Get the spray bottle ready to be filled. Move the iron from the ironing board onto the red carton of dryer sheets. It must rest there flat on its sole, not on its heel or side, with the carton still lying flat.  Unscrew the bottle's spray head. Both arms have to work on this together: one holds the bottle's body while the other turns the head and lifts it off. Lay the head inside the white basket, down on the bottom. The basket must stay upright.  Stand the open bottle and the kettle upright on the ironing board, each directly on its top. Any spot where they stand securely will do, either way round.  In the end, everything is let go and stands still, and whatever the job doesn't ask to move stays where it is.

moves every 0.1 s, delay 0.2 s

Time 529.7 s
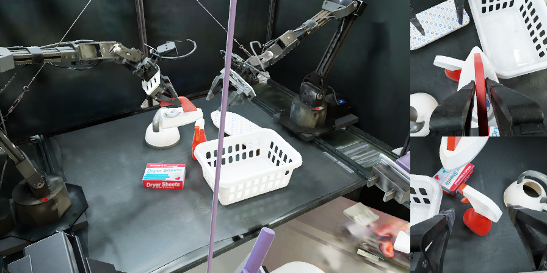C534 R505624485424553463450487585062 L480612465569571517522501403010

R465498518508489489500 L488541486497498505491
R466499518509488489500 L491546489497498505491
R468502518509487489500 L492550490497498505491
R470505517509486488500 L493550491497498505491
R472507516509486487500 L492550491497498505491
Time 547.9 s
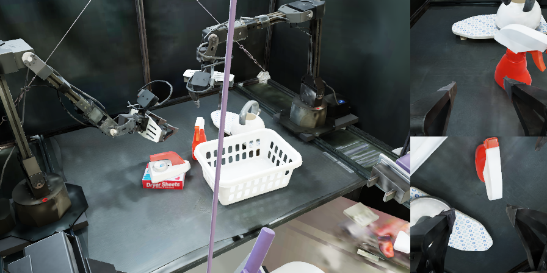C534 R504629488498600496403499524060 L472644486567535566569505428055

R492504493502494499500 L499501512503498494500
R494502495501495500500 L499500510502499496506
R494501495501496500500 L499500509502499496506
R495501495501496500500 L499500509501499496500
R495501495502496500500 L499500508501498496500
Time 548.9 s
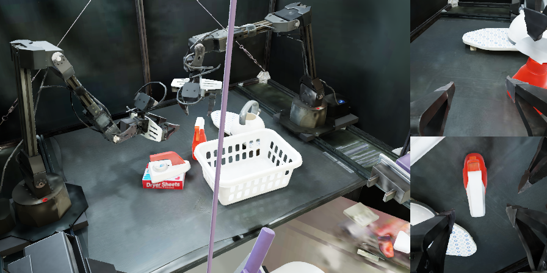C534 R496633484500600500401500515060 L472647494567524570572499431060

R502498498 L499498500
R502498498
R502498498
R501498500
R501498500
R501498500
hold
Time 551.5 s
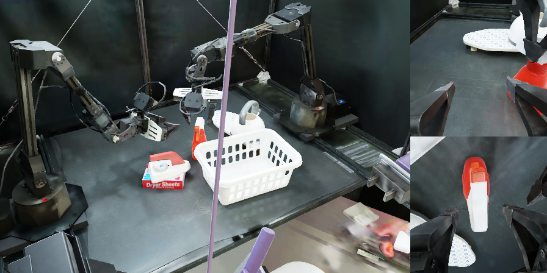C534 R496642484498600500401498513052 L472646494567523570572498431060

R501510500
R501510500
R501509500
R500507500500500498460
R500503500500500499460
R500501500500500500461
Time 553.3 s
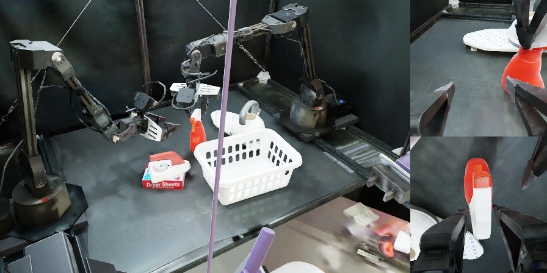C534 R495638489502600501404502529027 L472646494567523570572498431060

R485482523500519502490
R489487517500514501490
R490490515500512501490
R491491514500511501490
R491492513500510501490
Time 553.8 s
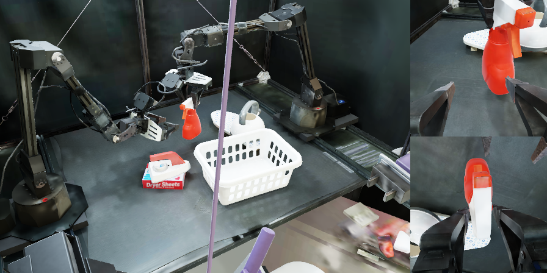C534 R490633498501600500415501553027 L472646494567523570572498431060

R492492513500509501490
R493493511500508502490
R493493509500507502490
R493492509500507502490
R493492510500507501490
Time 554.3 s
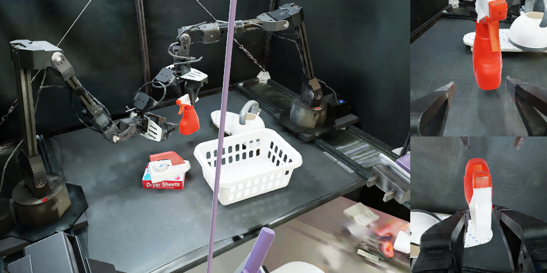C534 R488632502501600500423501563027 L472646494567523570572498431060

R494493510500506501490
R495494507500504501490
R496495505500503501490
R497496503
R496495503
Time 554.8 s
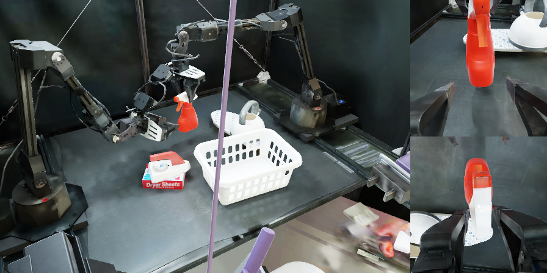C534 R487631504501600500427501568027 L472646494567523570572498431060

R496495503
R497496503
R498498502
hold
hold
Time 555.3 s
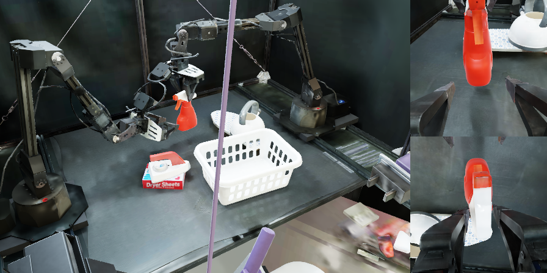C534 R486630505501600500428500569027 L472646494567523570572498431060

hold
L504502503
L506503508
L513506514499502501500
L518507520
L519508522
L520508521499501501500
L519508519
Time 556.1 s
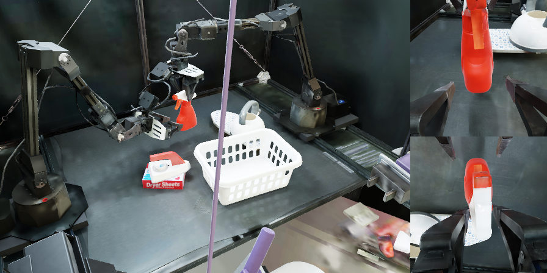C534 R486630505500600500428500570027 L475648498568524569572498430060

L518506519
L514505516
L512503513
L508501508
L505500506
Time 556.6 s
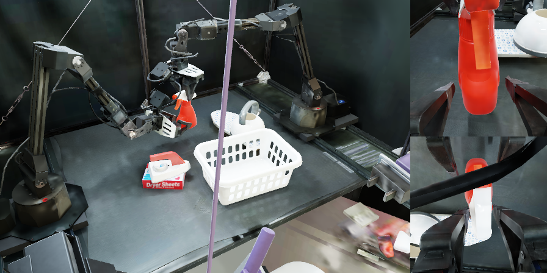C534 R486630505500600500428500570027 L482651504568525568571498430060

L503500504
L503499503
L502499503
L502499503
L502499502
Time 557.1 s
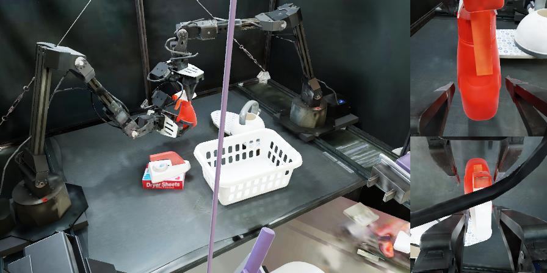C534 R486630505500600500428500570027 L483652505568526568571498430060

L501500502
L500501501500500500460
L500499501500500499460
L500499500500501500460
L500499500500500500460
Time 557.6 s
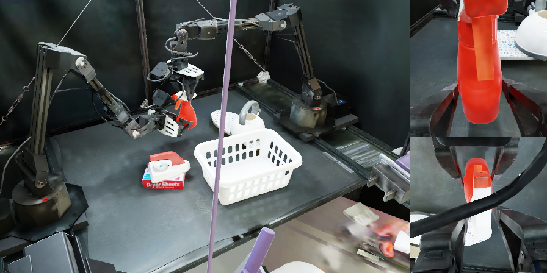C534 R486630505500600500428500570027 L484651506569525568571498430047

L500499500500500500460
L500499500500500499460
R500500500499477500490
R500500500499455501490
R501500499499442501490
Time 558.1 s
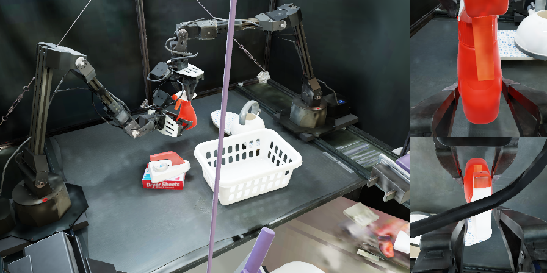C534 R486630505500600500425500567027 L484651506569525568571498429046

R501499499500440501490 L501498499
R502498499500440501490 L501498499
R502497498499440501490 L502498498
R503496498499439501490 L502498498
R503497498499439501490 L502498498
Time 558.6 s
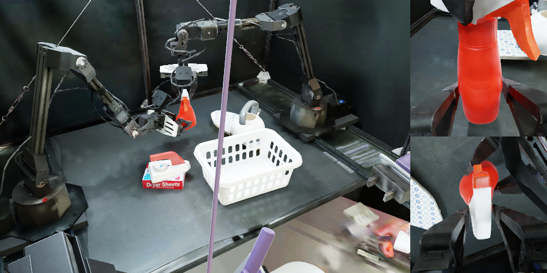C534 R485630507500600500401500483027 L483652507568525569571497430046

R503494497499454501490 L502499498
R503493498500469501490 L502499499
R503490498500479500490 L501499499
R503487498500483500490 L501499499
R502486498500487501490
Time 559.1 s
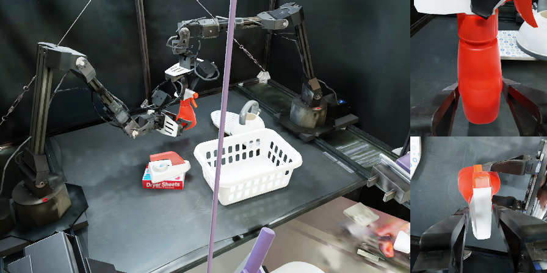C534 R484629507500600500439500421027 L483652507568525568571497430046

R501489499500492501490
R501488498500496501490
R501487498
R501487498
R502487499
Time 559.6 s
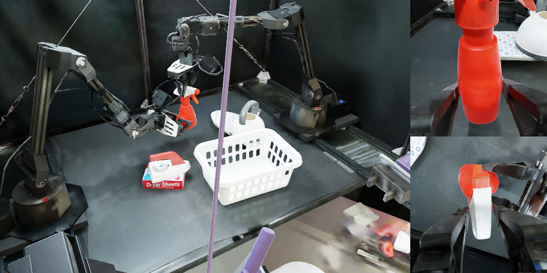C534 R484626506500600500450500413027 L484651506569525568571497429046

R503490499 L498500501
R502493499
R502494499 L498501501
R502494499 L498501501
R502495499
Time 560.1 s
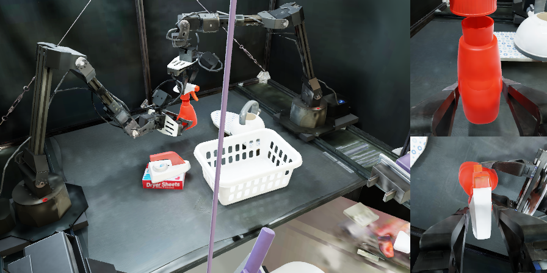C534 R484623506500600500450500413027 L484651506569525568571497429046

R502495499
R502495499
R502496499
R501498499
R500498499
R500500499
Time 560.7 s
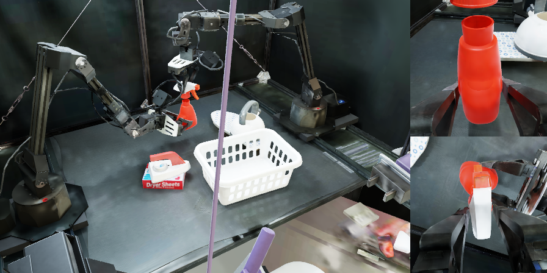C534 R485622507500600500451500413027 L484651506569525568571497429046

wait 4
R505500494499503500490
R509500489499505500490
R518501479498510500490
R523503472497513500490
R526503468496515500490
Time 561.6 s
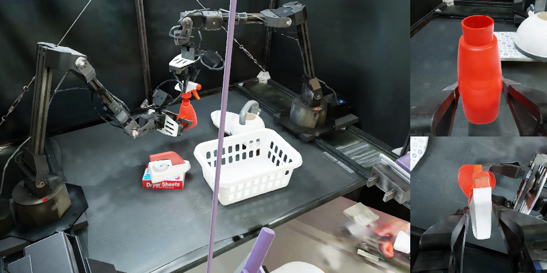C534 R487621504499600500447499415027 L484651506569525568571497429046

R527504468496515499490
R527505469497515499490
R527505469497515499490
R527505469497515499490 L506500505
R527505468496515499490 L512500509
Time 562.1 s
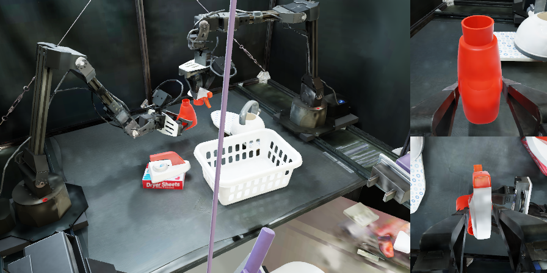C534 R497621490497600495429494430027 L484651506569525568571497429046

R526505469496515499490 L524499516501499500490
R527505468497515499490 L531502522
R527505469497515499490 L537502522
R527505468497515499490 L539502522500500500490
R526507469497515499490 L539501523
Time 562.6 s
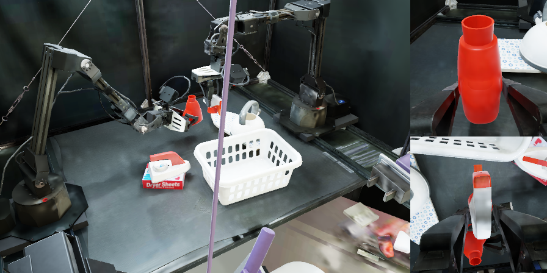C534 R509620476494599491415490449027 L490650512568524570572498431046

R525509469497515499490 L539501522500499500490
R524514471497515499490 L539501523
R524518472497515500490 L540500522
R523522472497516500490 L540500522500500499490
R523523472497516500490 L540499523501499499490
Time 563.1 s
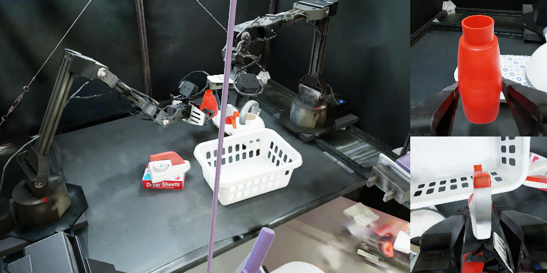C534 R520622462491599487405488471027 L505650523566524571574498432046

R523524473498515499490 L534503518
R522524473498514499490 L528507513
R517530480498511499490 L518513507
R512537486499508499490 L511517502
R505545494501504499490 L507514499
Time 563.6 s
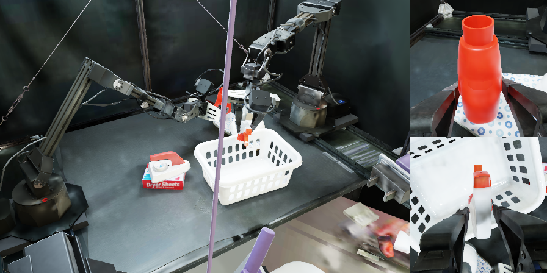C534 R530629450487598483401485494027 L517653531565524572575498433046

R502550499502502499490 L507507499
R501553501502501498490 L507502499
R501553502502502498490 L506500498
R501552502502502498490 L506500498
R502551502502502498490 L506500498
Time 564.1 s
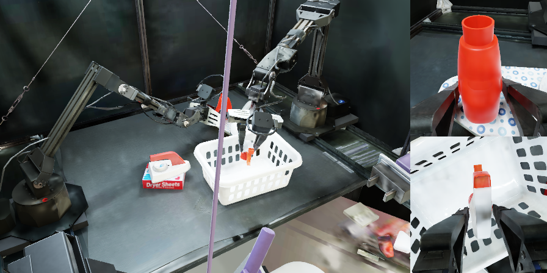C534 R531644447485597482401484498027 L518658532565524572575499433046

R502545502 L506500498500501499517
R502539502 L506499498500501499517
R503530503 L505499498500501499514
R503523504 L504498498
R503517504 L502499500
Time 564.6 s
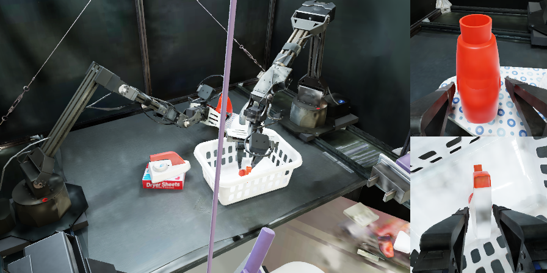C534 R531658446485597483401484499027 L518658532565524572574498433059

R503515503502501498490
R503513503502501498490
R503513503502501498490
R503512504502501498520 L497496497
R503512504502501498520 L494493494
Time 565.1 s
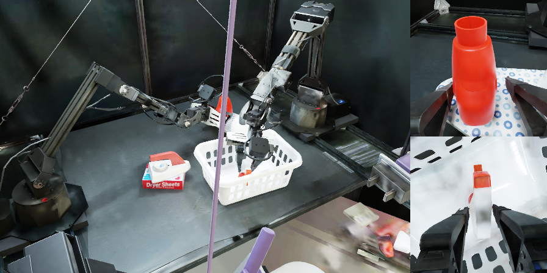C534 R531661446485597483401484499027 L519658532566523572574498433060

R502509503501501498517 L488486489
R501506502 L486477484
R501502501 L484472483
L483473481
R500492501 L484470484
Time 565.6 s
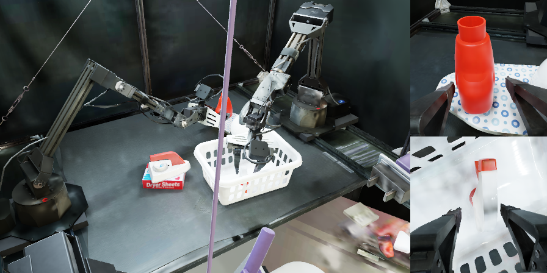C534 R532663447486598484401486499045 L516655528566524572574498433060

R500482500 L486465486
R499464499 L491455491
R496447496 L494450494
R496439496498500502500 L496454496
R496438496498499502500 L496462497
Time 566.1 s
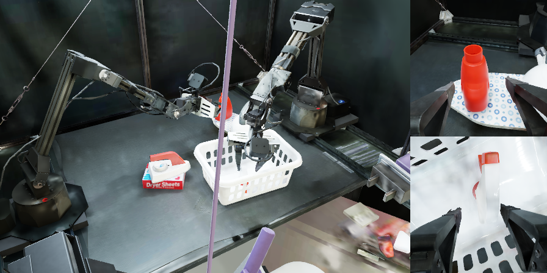C534 R533659448488598486401488499045 L511641523566523572574498433060

R497446497498500502508 L498476498
R497454497498500502508 L499483499
R497463497498500502500 L500489499
R496468497498500502500 L500490499
R497473498498500502500 L500491499
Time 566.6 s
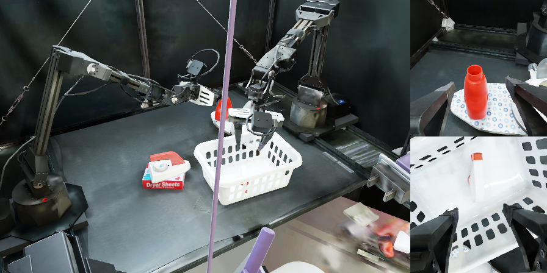C534 R533640448488598487401488499052 L511632522565524572574497433060

R497476497497500502509 L499490500
R497478497497500502509 L500492500
R497479498497500502505 L500496500
R498479497498500502500
R497479497498500502500
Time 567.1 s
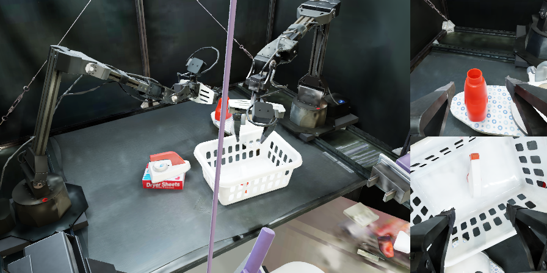C534 R533634448489598486401488499060 L511630522566524572574498433060

R497479498498500502500
R497483498497500502500
R497485497497500503500
R497487497497500503500
R497487498497500502500
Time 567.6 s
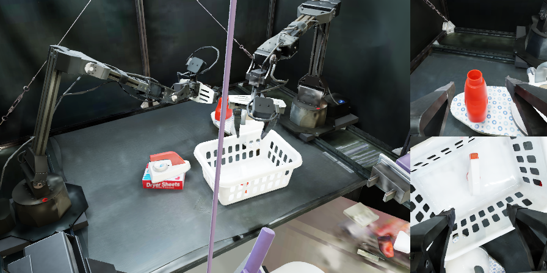C534 R533631448489598487401489499060 L511630522566523572574498433060

R497488498497500502500
R497488498497500502500
R498492498
R498494499
R499497500
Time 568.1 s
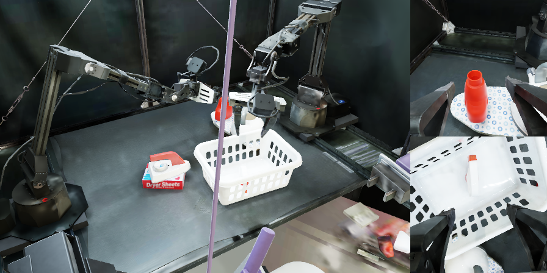C534 R532629447487598485401487500060 L511630522566523572574498433060

R499499500
hold
hold
hold
hold
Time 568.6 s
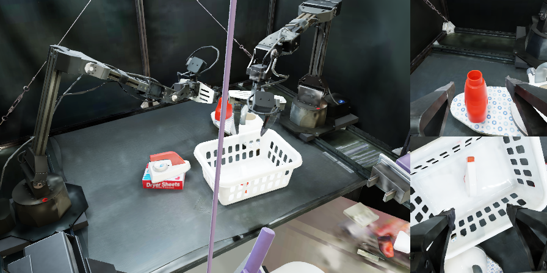C534 R532627447487598484401486500060 L511630522566523572574498433060

hold
hold
hold
hold
hold
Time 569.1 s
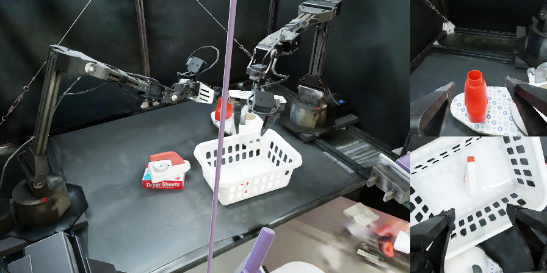C534 R532627447487598484401486500060 L511630522566523572574498433060

hold
hold
hold
hold
hold
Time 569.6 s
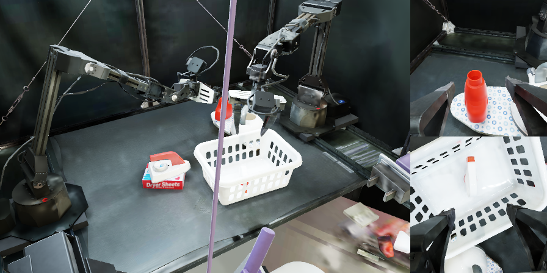C534 R532627447487598484401486500060 L511630522566523572574498433060

done
